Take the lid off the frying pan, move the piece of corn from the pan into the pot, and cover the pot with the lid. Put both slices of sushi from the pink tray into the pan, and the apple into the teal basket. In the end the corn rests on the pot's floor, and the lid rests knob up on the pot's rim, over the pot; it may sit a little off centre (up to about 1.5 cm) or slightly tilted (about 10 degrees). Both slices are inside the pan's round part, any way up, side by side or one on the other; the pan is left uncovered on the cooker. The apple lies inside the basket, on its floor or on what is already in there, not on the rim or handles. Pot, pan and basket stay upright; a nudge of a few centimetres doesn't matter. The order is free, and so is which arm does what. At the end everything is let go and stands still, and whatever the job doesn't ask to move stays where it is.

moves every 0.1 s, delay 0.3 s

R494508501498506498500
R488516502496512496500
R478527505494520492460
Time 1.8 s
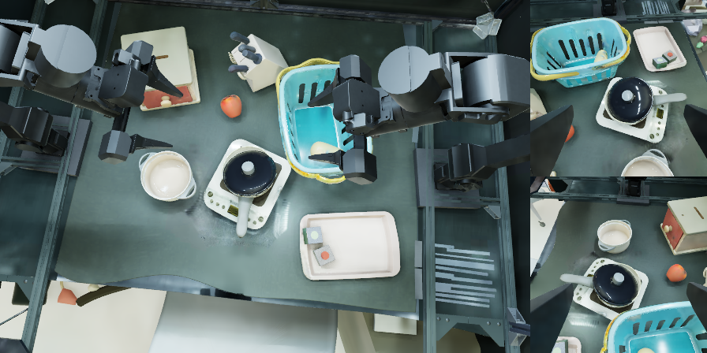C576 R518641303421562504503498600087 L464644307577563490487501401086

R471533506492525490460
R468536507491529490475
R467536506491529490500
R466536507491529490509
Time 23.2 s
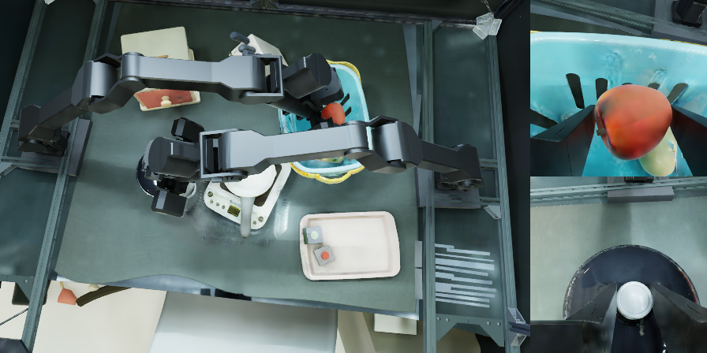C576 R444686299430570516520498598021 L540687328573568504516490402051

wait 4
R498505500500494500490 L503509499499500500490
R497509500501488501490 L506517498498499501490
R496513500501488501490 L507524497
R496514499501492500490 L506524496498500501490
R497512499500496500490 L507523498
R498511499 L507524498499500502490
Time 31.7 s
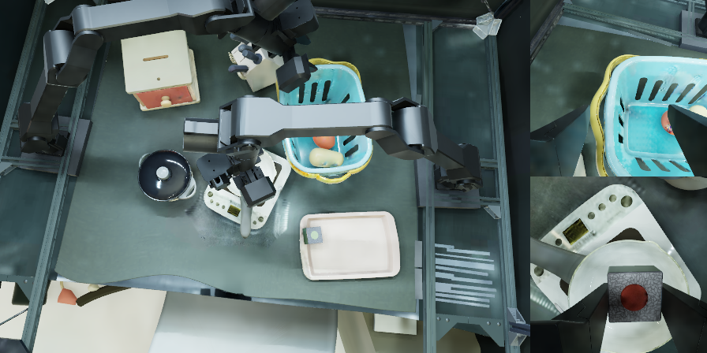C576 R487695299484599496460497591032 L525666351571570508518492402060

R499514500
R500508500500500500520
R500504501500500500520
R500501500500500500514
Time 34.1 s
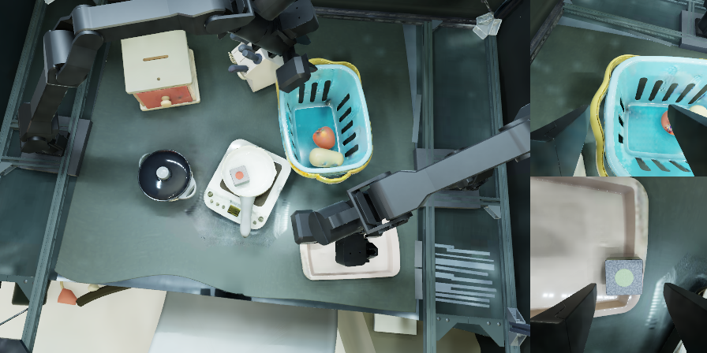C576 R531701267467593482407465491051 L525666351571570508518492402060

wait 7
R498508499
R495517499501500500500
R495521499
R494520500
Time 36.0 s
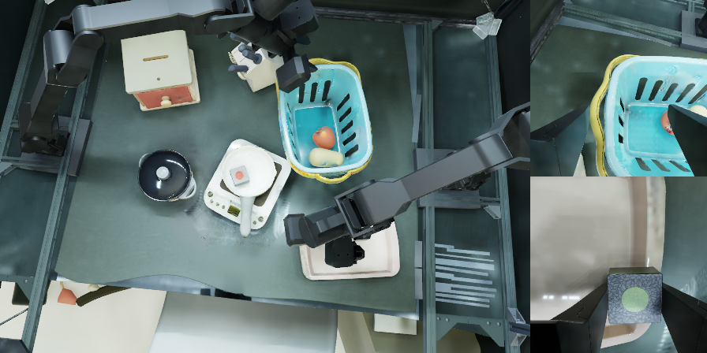C576 R528712267467593483407466491033 L525666351571570508518492402060

R496491498499507494490
R492481496498514488490
R482466504495524487490
R474457513493530488504
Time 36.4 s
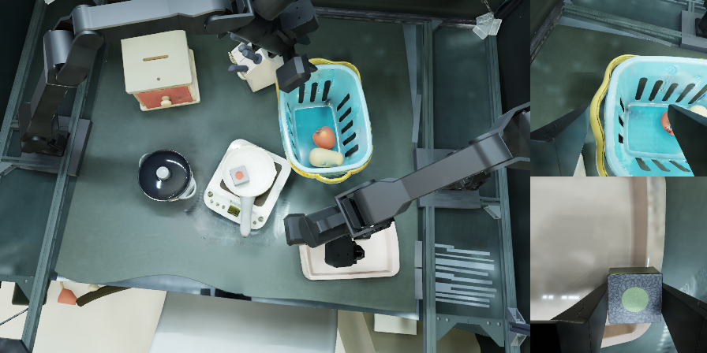C576 R527711266468593484406467493033 L525666351571570508518492402060

R468457526493534491500
R466463534494535493500
R467477544496535495490
R468487550496535496490
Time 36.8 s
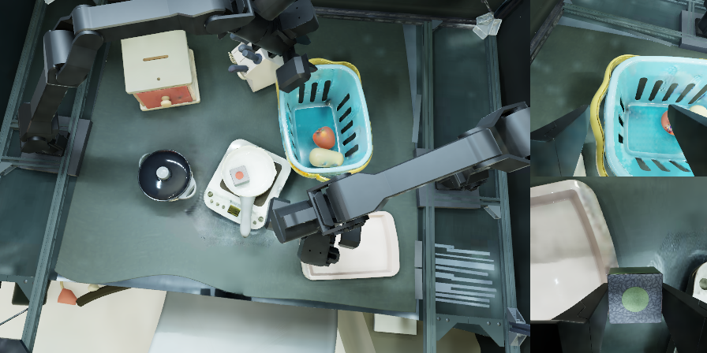C576 R518696270480597487407485532032 L525666351571570508518492402060

R469498555497535496490
R470502558498535496504
R476506545498533496500
R481507532498530496500
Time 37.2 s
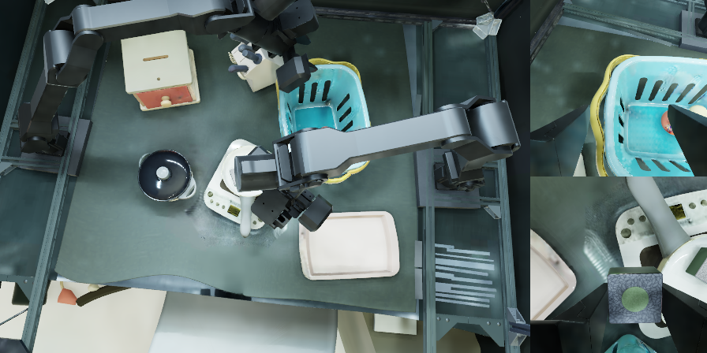C576 R504689289481598492433493573032 L525666351571570508518492402060

R490505514499517497490
R497502505500506499490
hold
R500500500500500500504
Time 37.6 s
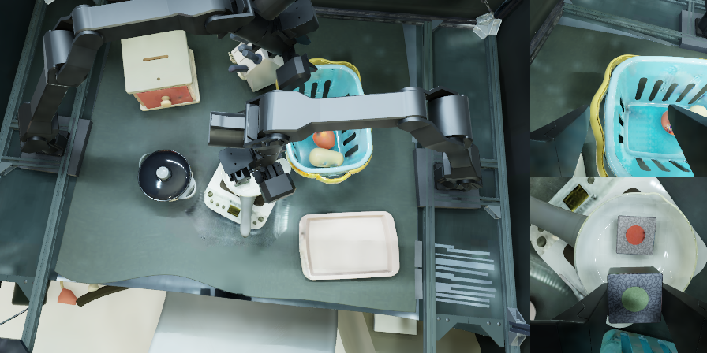C576 R496692302485599497466497594032 L525666351571570508518492402060

hold
hold
R500500500500500500490
hold
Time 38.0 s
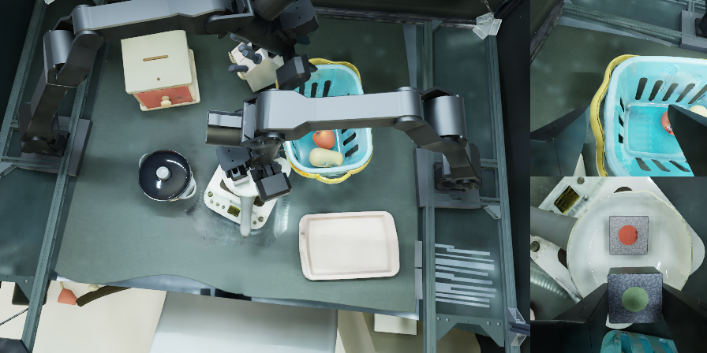C576 R496692302485599498465497594032 L525666351571570508518492402060

R500509500499501500490
R500518499498501500504
R500523499
R499521500
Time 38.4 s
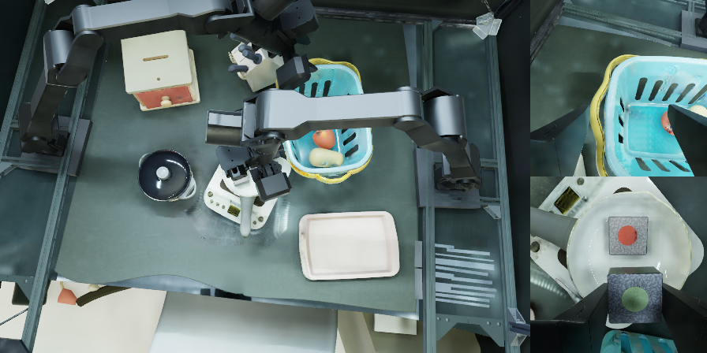C576 R496693302485599498465497594032 L525666351571570508518492402060

R499517500500500501490
R500514500
R500508500500500500519
R500503500500500500520
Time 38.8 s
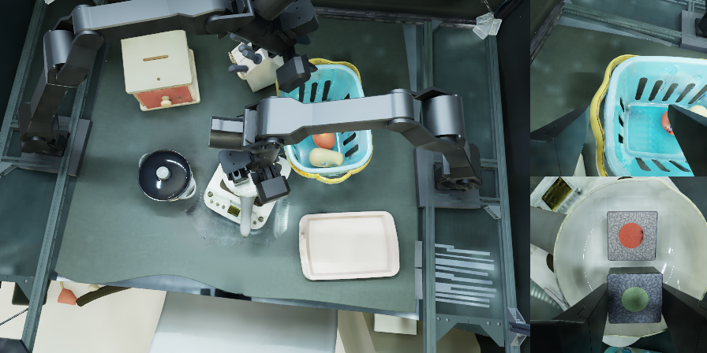C576 R496701302484599496466498594032 L525666351571570508518492402060

R500501500500500500514
hold
R500488501504502500500
R500477501509503500500
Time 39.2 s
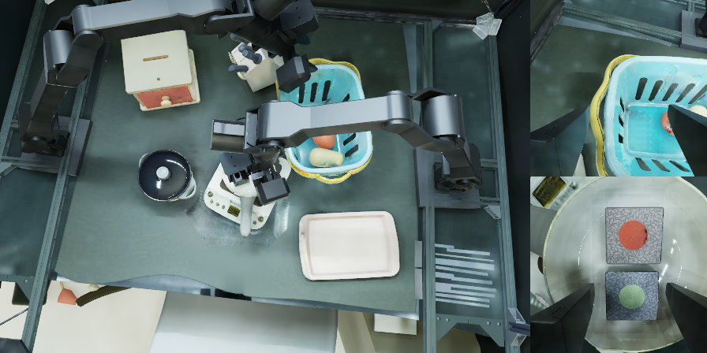C576 R496703302484599496466498594051 L525666351571570508518492402060

R511466486507510505500
R522462470501516509500
R531464461497507512500
R537468461498495513500
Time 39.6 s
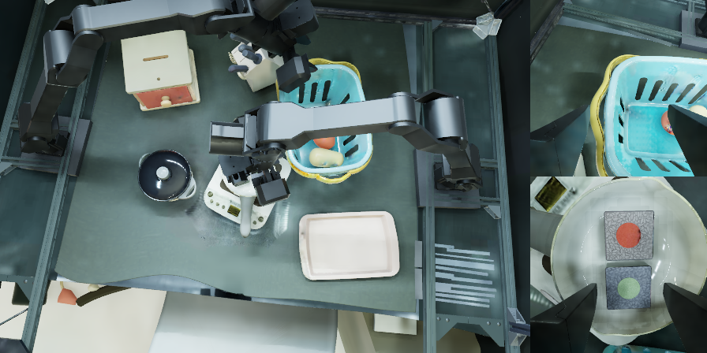C576 R498696301482598506471489595050 L525666351571570508518492402060

R531479465494491509500
R522490466489494504500
R511497481492497500500
R504499493
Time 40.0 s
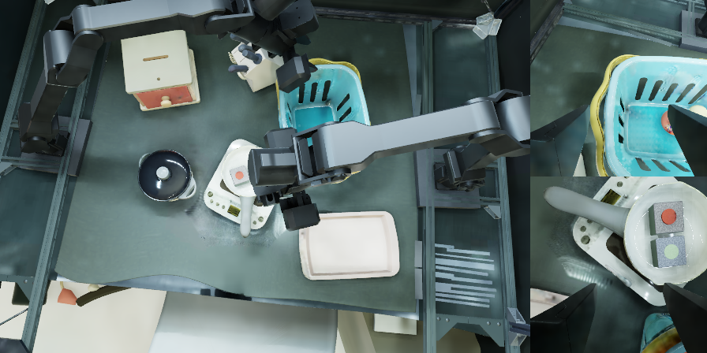C576 R509684287468595502475490596050 L525666351571570508518492402060

hold
hold
hold
hold
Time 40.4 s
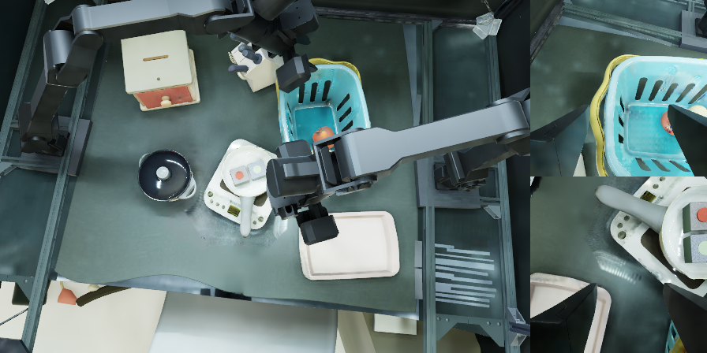C576 R513682280467594493472498596050 L525666351571570508518492402060

hold
hold
hold
hold
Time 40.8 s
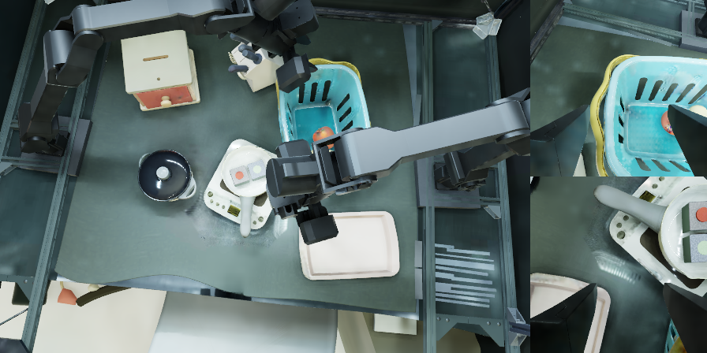C576 R513682281467594493472498596050 L525666351571570508518492402060

hold
hold
hold
hold
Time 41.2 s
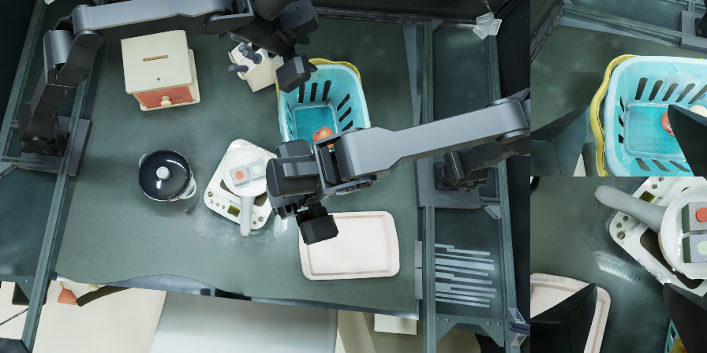C576 R513682281467594493472498596050 L525666351571570508518492402060

hold
hold
hold
hold
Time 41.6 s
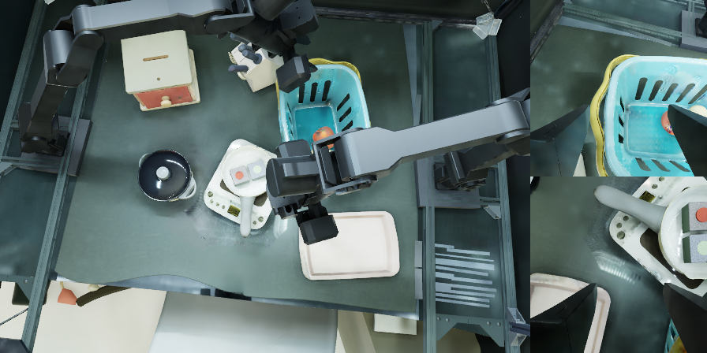C576 R513682281467594493472498596050 L525666351571570508518492402060

done
